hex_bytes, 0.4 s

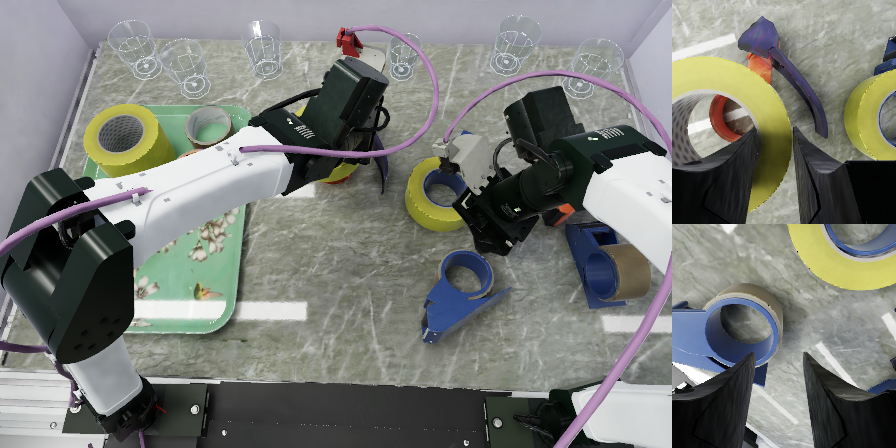R 215 623 251, -32 94 15, 63 9 77, 38. L 22 594 409, 27 64 72, 95 -3 -32, 27. Camera 731, -1 92 40, 100 2 0

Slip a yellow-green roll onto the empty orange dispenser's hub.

80080080080080080090B8007FF8048047EF804E60
